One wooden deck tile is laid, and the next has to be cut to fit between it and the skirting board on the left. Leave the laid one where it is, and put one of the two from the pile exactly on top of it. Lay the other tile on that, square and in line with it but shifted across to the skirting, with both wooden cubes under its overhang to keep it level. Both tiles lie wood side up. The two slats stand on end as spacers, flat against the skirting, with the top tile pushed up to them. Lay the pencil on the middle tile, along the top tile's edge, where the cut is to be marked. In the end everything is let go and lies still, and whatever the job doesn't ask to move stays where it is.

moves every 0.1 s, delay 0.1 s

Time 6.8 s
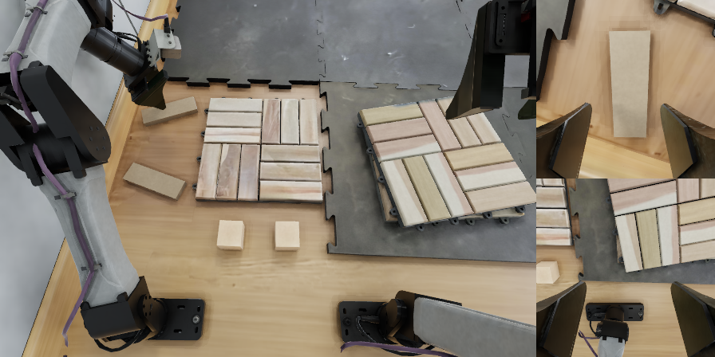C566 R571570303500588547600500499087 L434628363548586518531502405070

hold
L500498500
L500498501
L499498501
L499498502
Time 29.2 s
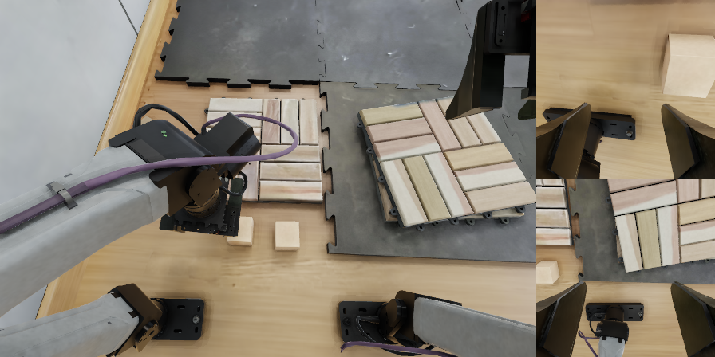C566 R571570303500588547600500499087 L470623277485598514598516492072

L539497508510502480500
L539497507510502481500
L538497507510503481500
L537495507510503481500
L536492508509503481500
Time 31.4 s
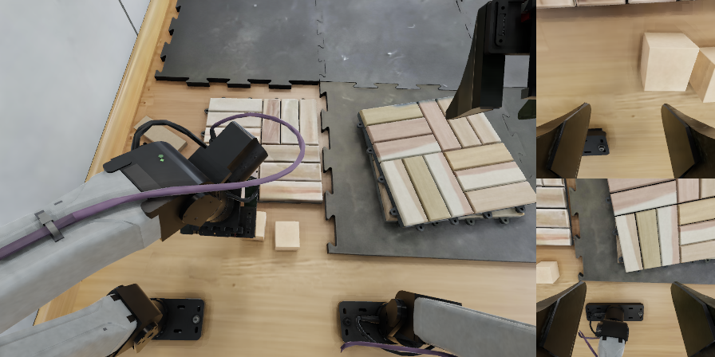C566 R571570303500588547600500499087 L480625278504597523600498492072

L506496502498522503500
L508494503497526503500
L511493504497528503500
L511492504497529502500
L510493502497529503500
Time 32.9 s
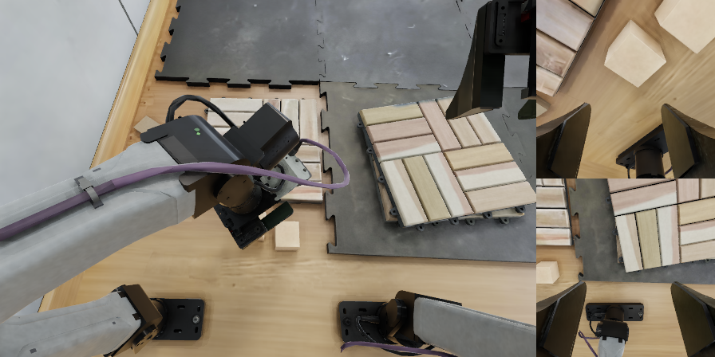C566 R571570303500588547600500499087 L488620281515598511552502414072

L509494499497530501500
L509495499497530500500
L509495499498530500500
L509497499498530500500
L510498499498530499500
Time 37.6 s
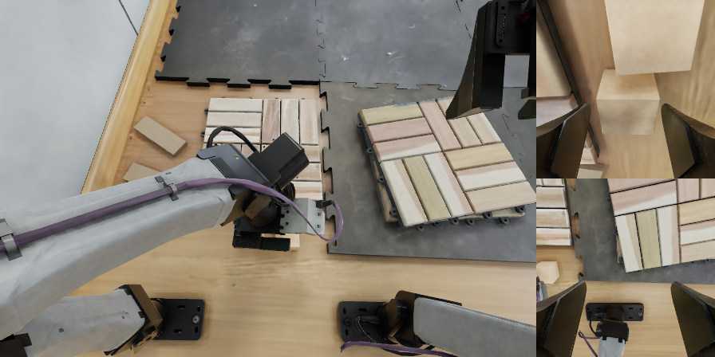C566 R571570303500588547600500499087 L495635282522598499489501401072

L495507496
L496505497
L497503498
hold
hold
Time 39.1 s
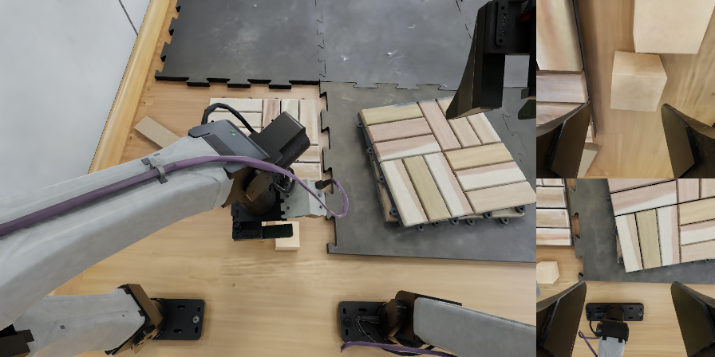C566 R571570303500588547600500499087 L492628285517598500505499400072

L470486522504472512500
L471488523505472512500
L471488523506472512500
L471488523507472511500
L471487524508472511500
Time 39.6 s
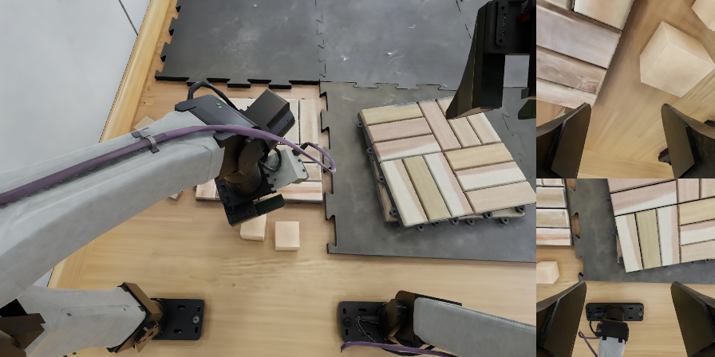C566 R571570303500588547600500499087 L484626292506600507537505407072

L471487525508472510500
L471487525509472510500
L470487524509473510500
L470487523510473510500
L470487524511473510500
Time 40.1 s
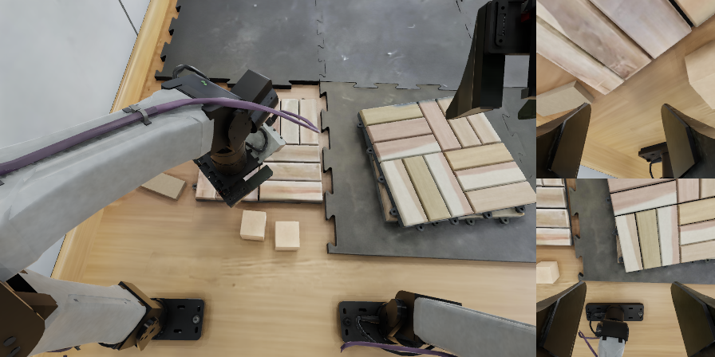C566 R571570303500588547600500499087 L475625300494599515565515425072

L470487524512473509500
L470487525513473509500
L471487526514473508500
L472487528515473508500
L472487530516473507500
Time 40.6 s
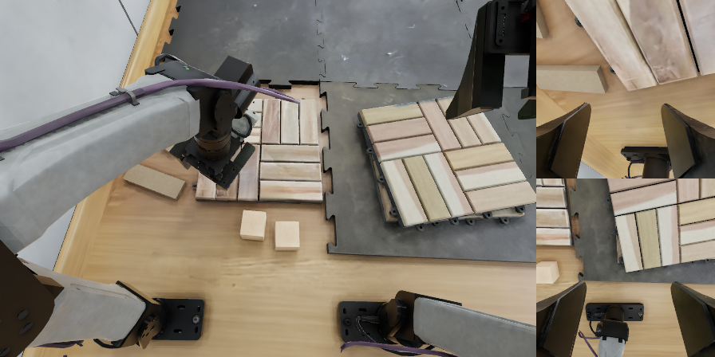C566 R571570303500588547600500499087 L466624306481596521583527452072

L472487531518473507500
L472487532519473507500
L473487532520474507500
L473487534521474506500
L472486534521475506500
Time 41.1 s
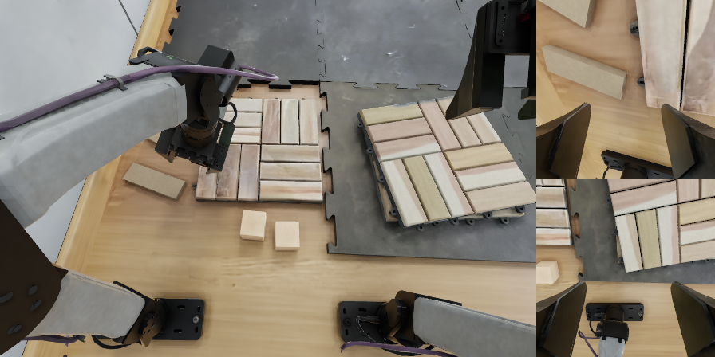C566 R571570303500588547600500499087 L458623313469591526592536485072

L471486534522475506500
L472486534523475505500
L472486534524475505500
L471486534524476505500
L470487533524476505500
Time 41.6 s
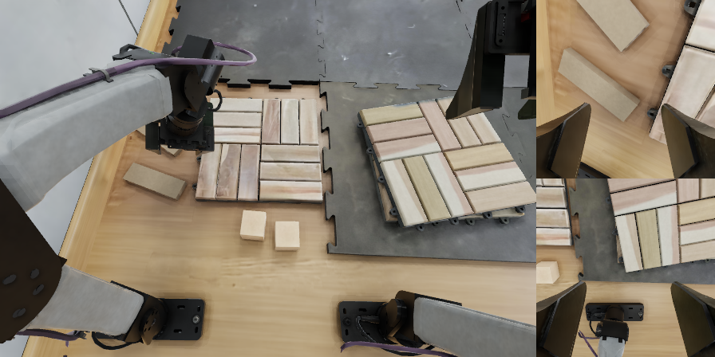C566 R571570303500588547600500499087 L450622321458585534591537519072

L469488532524476505500
L469488531525476505500
L469489530525477505500
L468491528525477504500
L468492527525478504500
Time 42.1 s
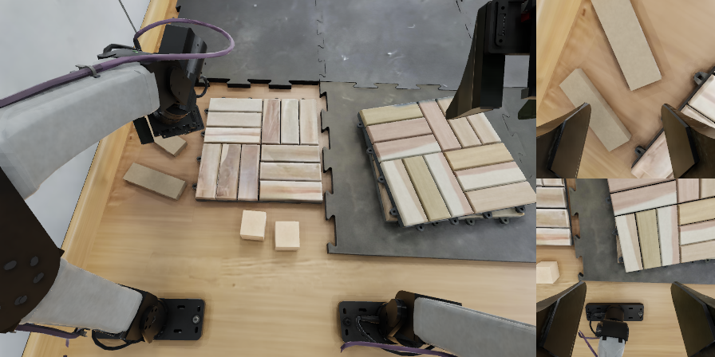C566 R571570303500588547600500499087 L442621331449575541582528550072

L467492527525478504500
L468491527526478503500
L469491527526479503500
L474491521521484504500
L479496516516488504500
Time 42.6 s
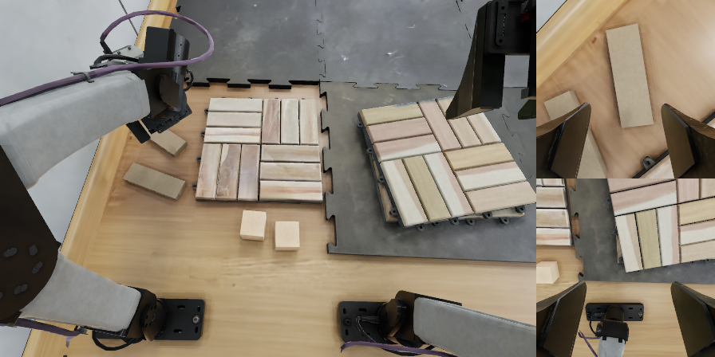C566 R571570303500588547600500499087 L434622338440566546568511572072

L483499512512491504500
L484502510510492504500
L484502509508492505500
L485500508508493505500
L485499507507493505500
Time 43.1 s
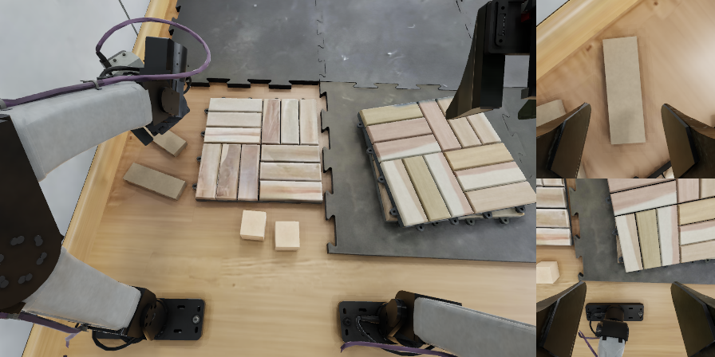C566 R571570303500588547600500499087 L433625341438562548564504577072

L485499506507493505500
L484500506507493505500
L485498505506494505500
L486495504505494505500
L487491505505494505500
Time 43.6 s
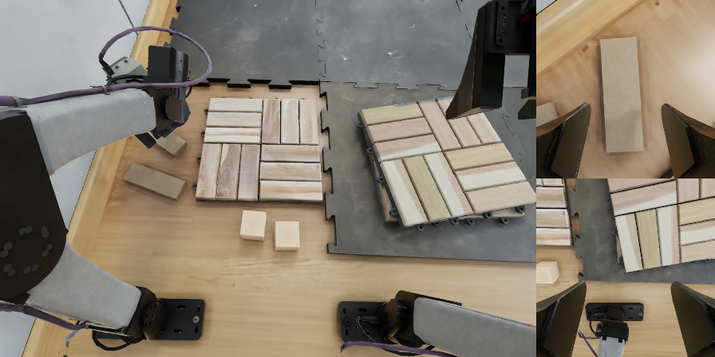C566 R571570303500588547600500499087 L432629341438561549563501578072

L487491504504495505500
L487491504504495505500
L487491504504495505500
L488492503503496504500
L492494503502497503500
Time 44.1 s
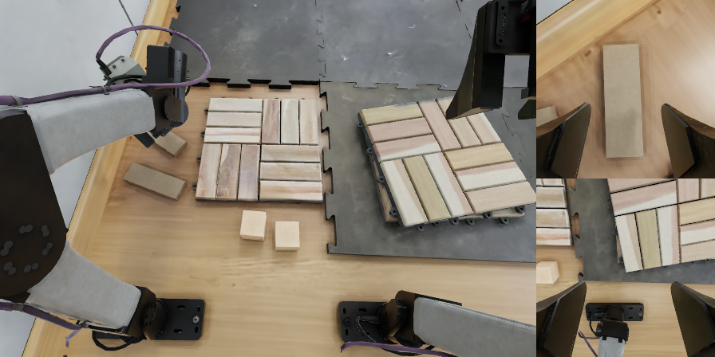C566 R571570303500588547600500499087 L430628342435558549560501580072

L496495502502498502500
L499497502
L501497502
L501498502
L502498502
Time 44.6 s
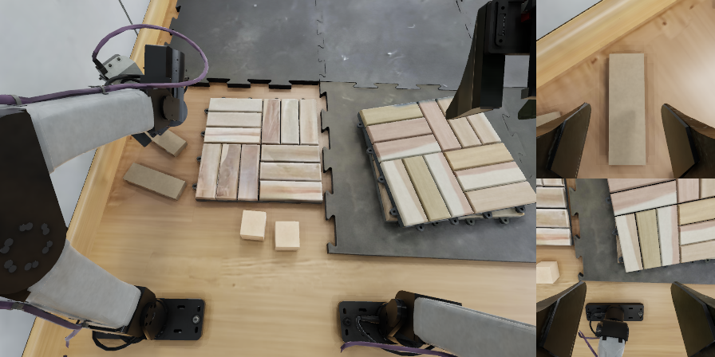C566 R571570303500588547600500499087 L428627342432556548558501581072

L502499502
L502499502
L502498502
L502498502
L502499501
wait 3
L498510500
L497518500
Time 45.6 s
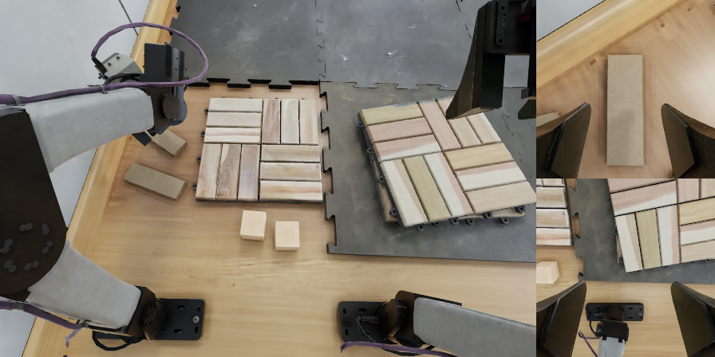C566 R571570303500588547600500499087 L428626343432555548558500581072

L497523500
L497522497
L496522495
L496520495
L496520495
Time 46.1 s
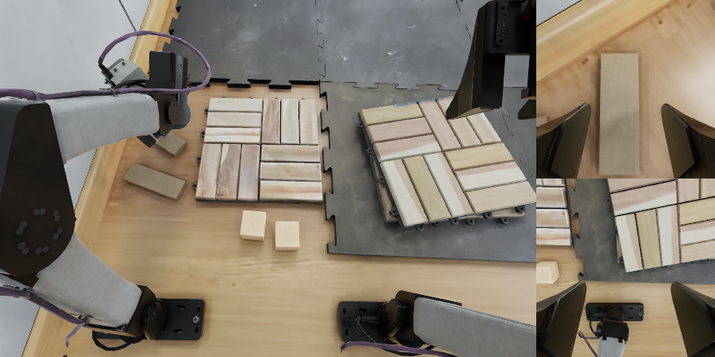C566 R571570303500588547600500499087 L428631344432555549558498582072

L496519494497501500500
L497518493497501500500
L497518493497501500500
L497520492496501500500
L497518492496501500500
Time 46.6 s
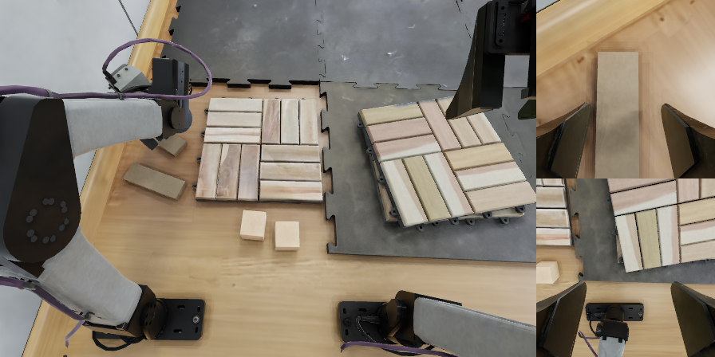C566 R571570303500588547600500499087 L428634345432554549558498582072

L497515492496501500500
L497511492497501500500
L498510492497501500500
L497511491496501500500
L497511491496501500500
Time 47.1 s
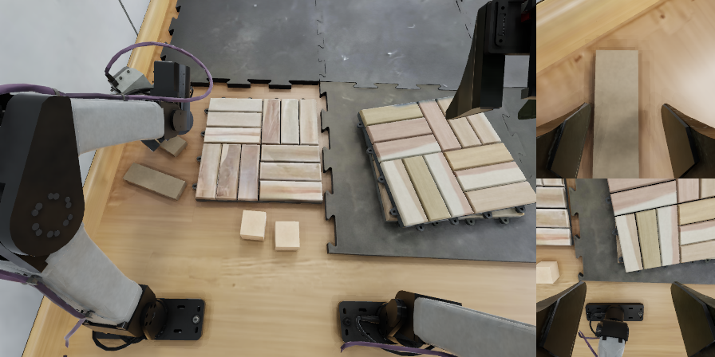C566 R571570303500588547600500499087 L428636345432554549558498582072

L498509492496501500500
L500506496497502500500
L501503499
L501502499
hold
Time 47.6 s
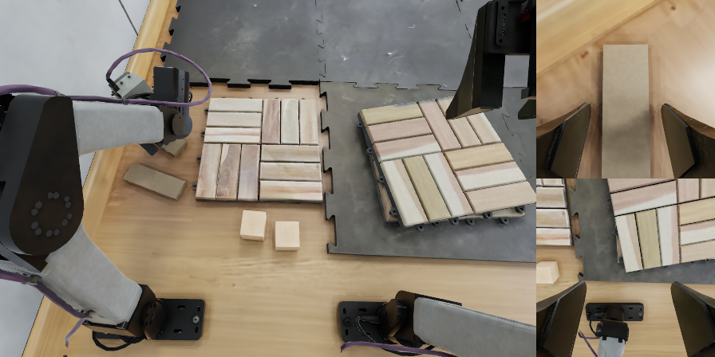C566 R571570303500588547600500499087 L427638343432555548558501581072

hold
hold
hold
hold
L500499500501499500460
L500500500501499500460
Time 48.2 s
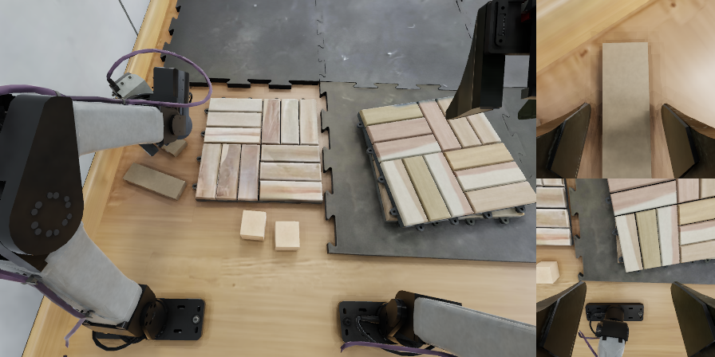C566 R571570303500588547600500499087 L427638343433556548559501581064

L500499501501499500460
L500499500501500500460
L500500500500500500460
L500500500500500500460
L500482500499500501490
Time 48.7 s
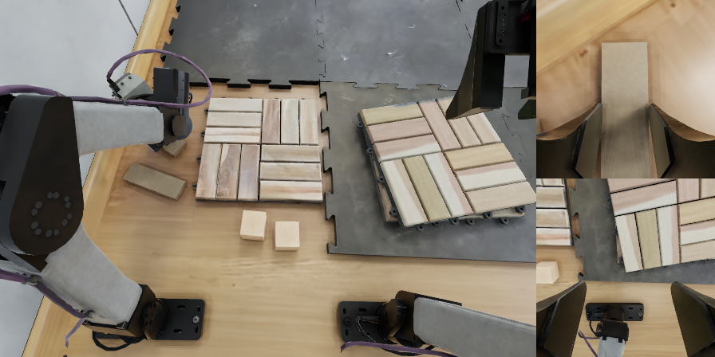C566 R571570303500588547600500499087 L427638343433556548559501581047

L500465500497501501490
L499459501491505504490
L498455503486509507490
L497459504482512509490
L496467500479514510490
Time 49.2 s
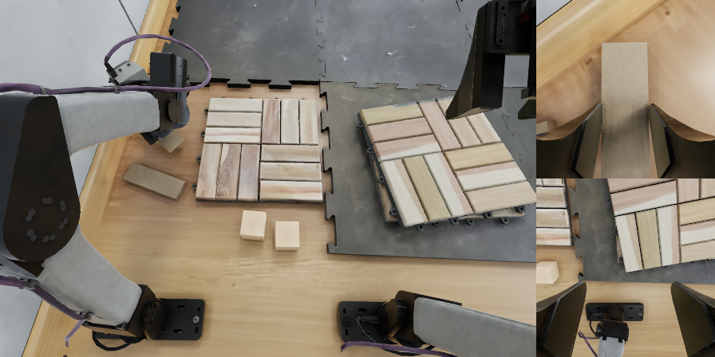C566 R571570303500588547600500499087 L427632344433558546562510578047

L495474497476515511490
L495480496475516511490
L494483497474516510490
L495488498473516510490
L494491498472516510490
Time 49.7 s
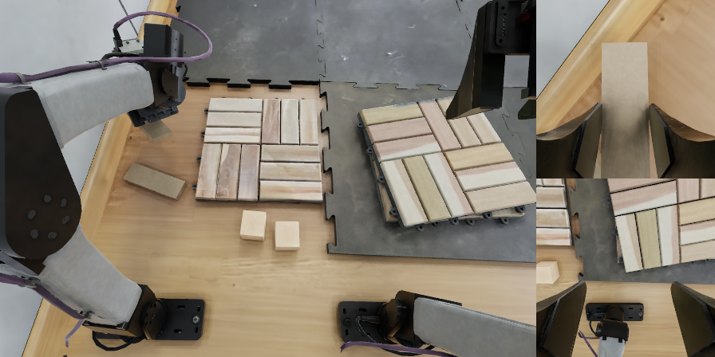C566 R571570303500588547600500499087 L426624346433560543571535561047

L495492497472517510490
L495491497473517509490
L495490497473517509490
L494489498473517509490
L494489498473517509490
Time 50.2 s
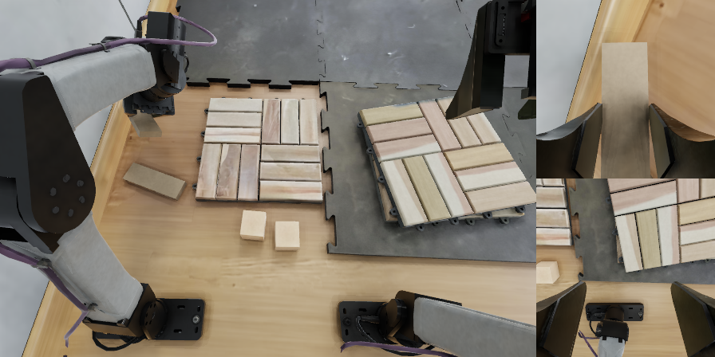C566 R571570303500588547600500499087 L424622347434565538575557533047

L494489497473518508490
L494489497473518508490
L495489497473518507490
L495489498473518507490
L495490497473518507490
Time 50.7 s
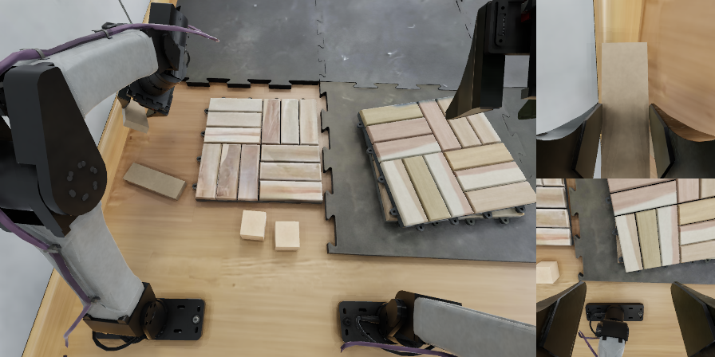C566 R571570303500588547600500499087 L423620348435568533572569500047

L494490497472519507490
L494491497472519507490
L494490498472519506490
L494490497473519506490
L494490497473519505490
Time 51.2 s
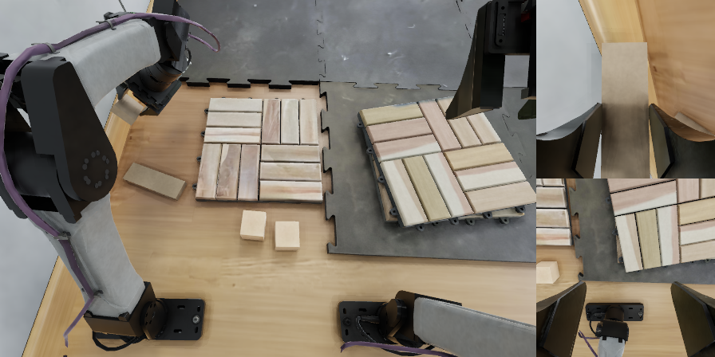C566 R571570303500588547600500499087 L422618349435571527563570466047

L494491497472519505490
L495491498472520505490
L495492498472520504490
L495492497472520504490
L495492498472520504490
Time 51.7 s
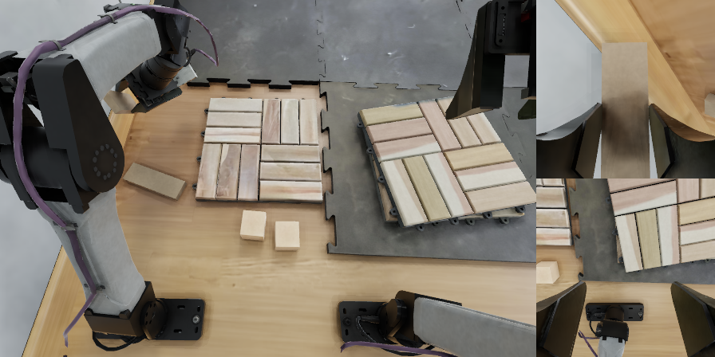C566 R571570303500588547600500499087 L420617350437574521548560436047

L494493498472520504490
L495494498472520503490
L495495498472520503490
L495496499472520502490
L495497499472521502490
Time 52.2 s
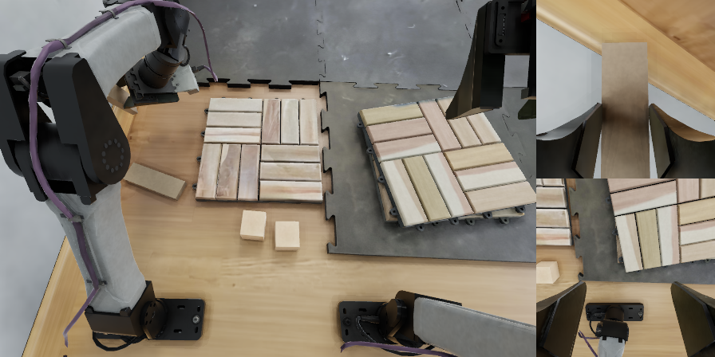C566 R571570303500588547600500499087 L419616352437576515528541413047

L494498499472521502490
L494499498471521501490
L492504499472520501490
L490510499473520501490
L487514496479515500490
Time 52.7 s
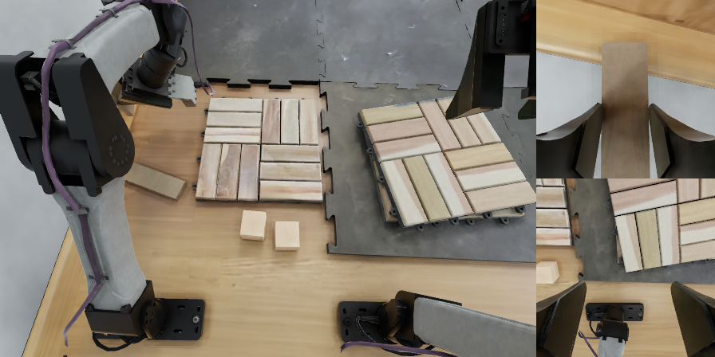C566 R571570303500588547600500499087 L416617354438578509506516401047

L487515495485510500490
L489516495490506500490
L492515497493504500490
L493512498495502500490
L492511497496501500490
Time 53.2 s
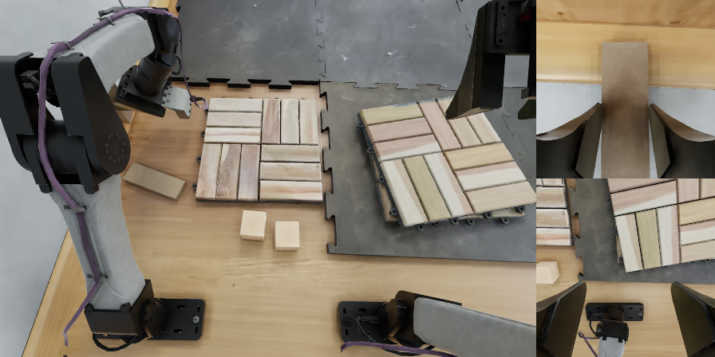C566 R571570303500588547600500499087 L413622354439579506496504400047

L493509496495501501490
L493510495495501501490
L493511494495500501490
L493512494495500502490
L493511494495500502490
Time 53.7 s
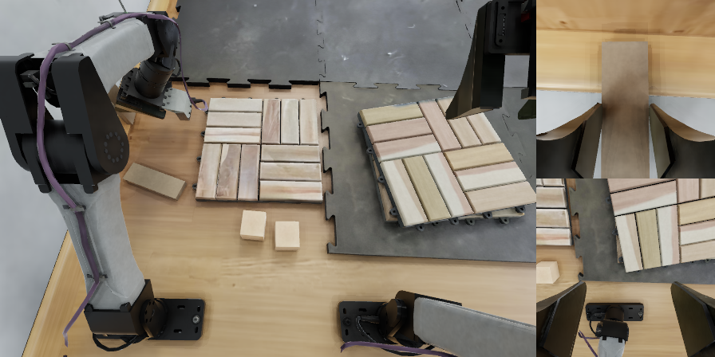C566 R571570303500588547600500499087 L412625355440580507495505400047

L494508494495500502490
L494505494495500502490
L494503493495500502490
L494503493495500502490
L494503493495500502490
L494503494495500502490
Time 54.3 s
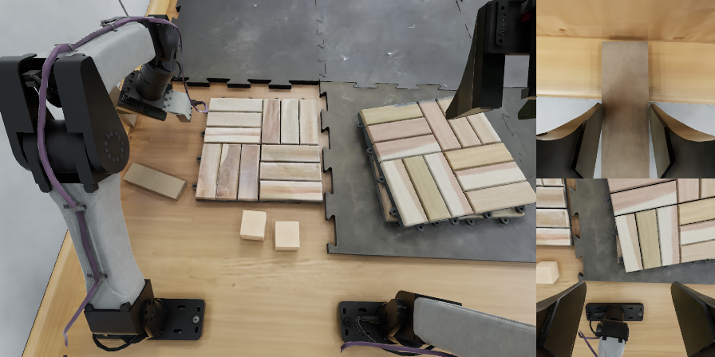C566 R571570303500588547600500499087 L412627355440580506495504400047

L495503494496500502490
L495502494496499502490
L495500494497499502490
L495499495497499502490
L495499495497499502490
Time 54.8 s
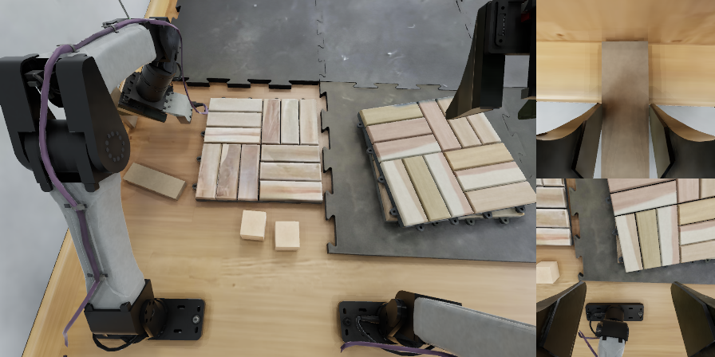C566 R571570303500588547600500499087 L412628355440580505495503400047

L495499495497499502490
L496498496
L496498496
L496497497
L496497498
L496496498
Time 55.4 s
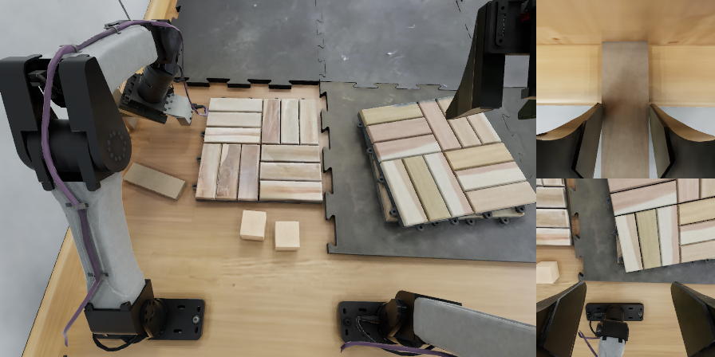C566 R571570303500588547600500499087 L412628354440580504494501400047

L496496498
L496497498
L497497498
L497497498
L497497498
L497497498
L497497498
L497497498
L497497498
L499497498500500501530
L502497498500500501530
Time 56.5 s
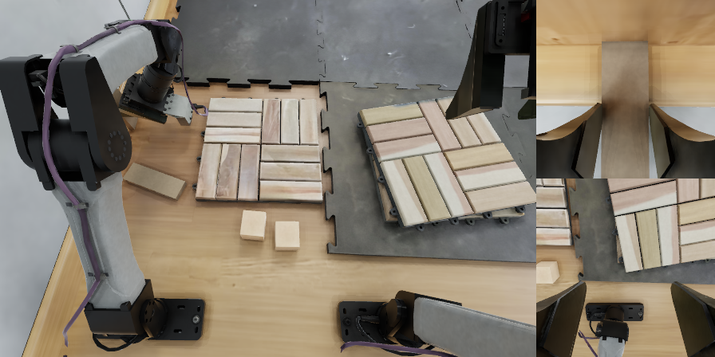C566 R571570303500588547600500499087 L412628354440580503495500400048

L514488498501500500526
L539483506504502497500
L554479505505503495500
L564478503507503492500
L563487501506504490500
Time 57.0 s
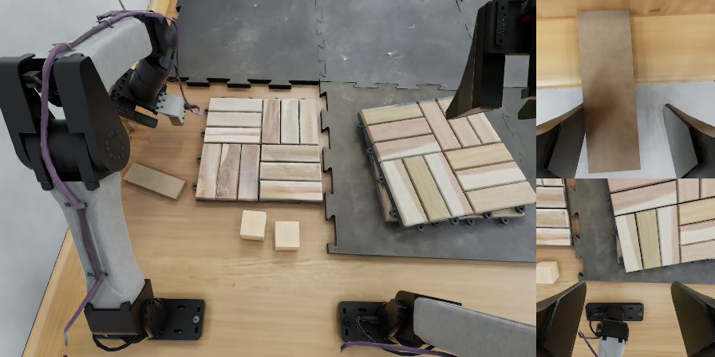C566 R571570303500588547600500499087 L411622350435576497499495400076

L560492491506503487500
L558493483508502483500
L557494478508502480500
L559494474509502477500
L564496475510502476500
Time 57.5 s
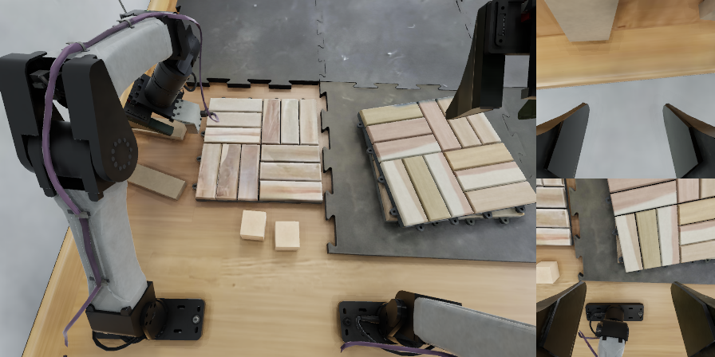C566 R571570303500588547600500499087 L421620342437578494498491400076

L564501476509502475500
L565503477509502475500
L565505475509502474500
L564505476509502474500
L566504477510502473500
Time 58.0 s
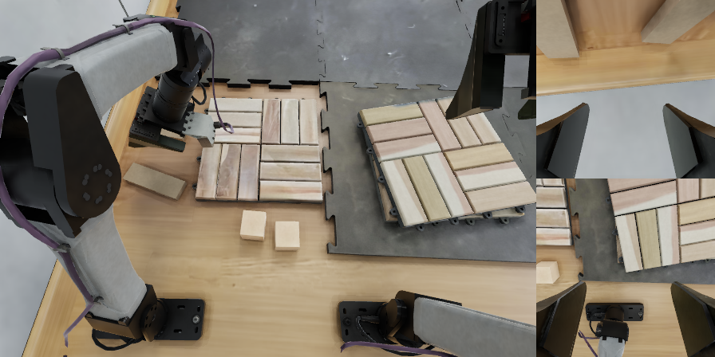C566 R571570303500588547600500499087 L432619328448585493497489401076

L568504478510502473500
L567504478509502473500
L569504477509502473500
L570504476508501472500
L569504476508501472500
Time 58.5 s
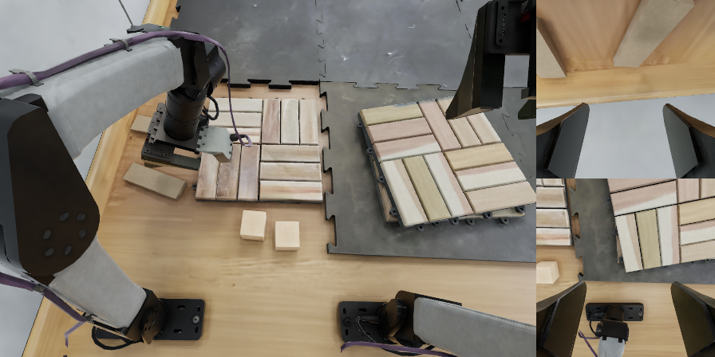C566 R571570303500588547600500499087 L444619316461592494495491400076

L570503476507501472500
L571503474506501471500
L571503475506501472500
L572502473505501471500
L573502471505501471500
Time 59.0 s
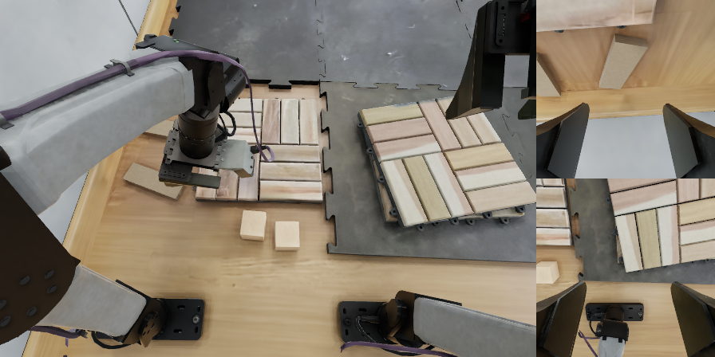C566 R571570303500588547600500499087 L456618305474596495494494400076

L572501472504501471500
L572501470504502470500
L573500469503501470500
L571500468503502470500
L573499468502502469500
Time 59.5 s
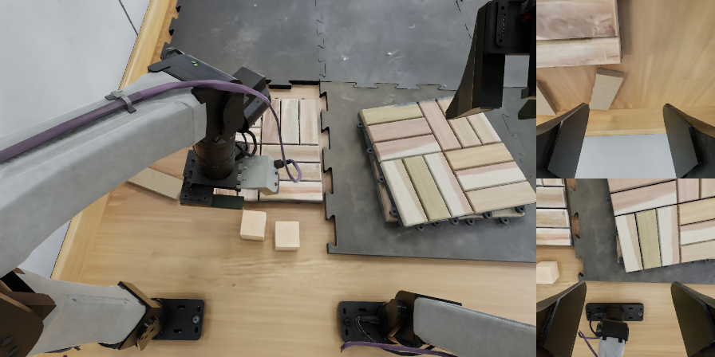C566 R571570303500588547600500499087 L468618296486599497494496400076

L570499468501502470500
L568498470501502471500
L563498474500502473500
L555503479500502475500
L549508482500502476500
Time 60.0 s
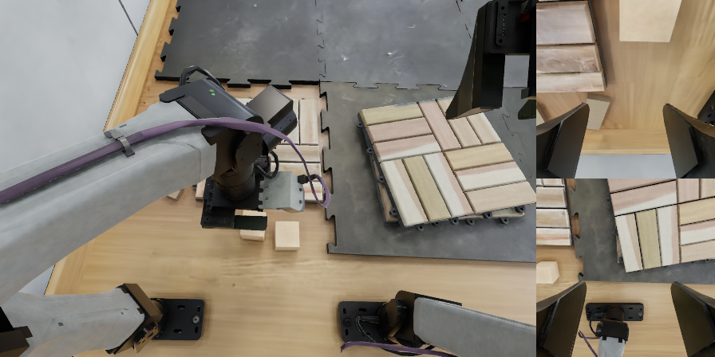C566 R571570303500588547600500499087 L480618287499600499494499400076

L545510484500503478500
L545507486500504478500
L546505488500505478500
L545504488500505478500
L545504487500506479500
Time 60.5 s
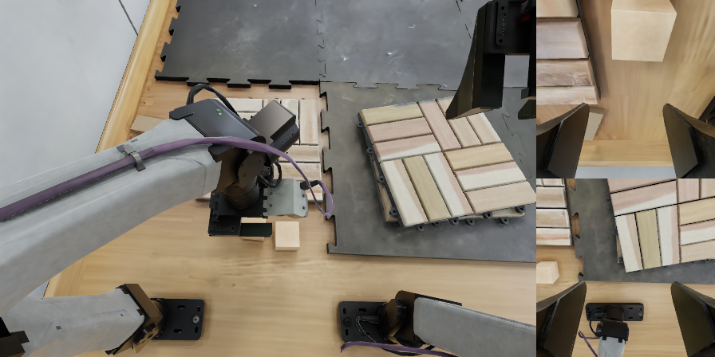C566 R571570303500588547600500499087 L482623285502600499496499400076

L544504487500506479500
L543502488500506479500
L542500488500506480500
L542498489500506480500
L541497488500506480500
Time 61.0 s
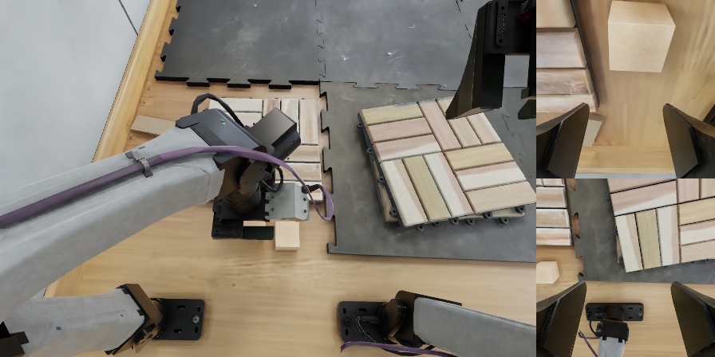C566 R571570303500588547600500499087 L483625285504600500496500400076

L540497488499505480500
L539496488499505481500
L540496488499506481500
L536496490499505482500
L529497493498503485500
